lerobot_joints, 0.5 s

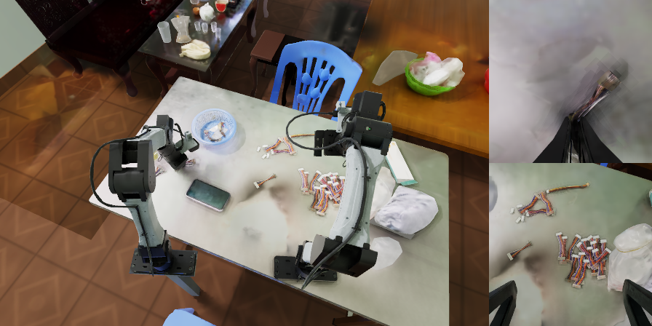R joints -13 76 98 -83 -6 -11, 273 -275 311, 49 -1 -87, -1 -100 1, 97. L joints 5 110 69 -40 11 50, 372 231 14, 17 -17 -97, -71 -70 0, 10. Camera -187 -35 956, 52 2 -85, 5 -100 1
{"right_j1.pos": -13.1, "right_j2.pos": 76.1, "right_j3.pos": 98.0, "right_j4.pos": -83.2, "right_j5.pos": -5.7, "right_j6.pos": -11.0, "right_grip.pos": 99, "left_j1.pos": 4.6, "left_j2.pos": 109.9, "left_j3.pos": 68.6, "left_j4.pos": -39.6, "left_j5.pos": 10.6, "left_j6.pos": 49.6, "left_grip.pos": 10}

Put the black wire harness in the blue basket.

{"right_j1.pos": -13.1, "right_j2.pos": 76.1, "right_j3.pos": 98.0, "right_j4.pos": -83.2, "right_j5.pos": -5.7, "right_j6.pos": -11.0, "right_grip.pos": 100, "left_j1.pos": 4.6, "left_j2.pos": 108.5, "left_j3.pos": 71.2, "left_j4.pos": -44.5, "left_j5.pos": 10.9, "left_j6.pos": 49.6, "left_grip.pos": 4}
